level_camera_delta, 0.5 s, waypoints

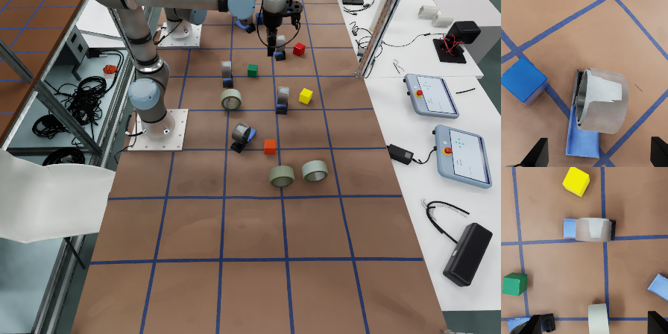R 72 661 933, -2 100 9, -2 9 -100, 88. L -62 855 1647, 16 90 -40, -62 -22 -75, 88. Camera 989, -1 86 50, 100 1 0

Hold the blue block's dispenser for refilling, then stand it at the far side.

L450543532501514463500
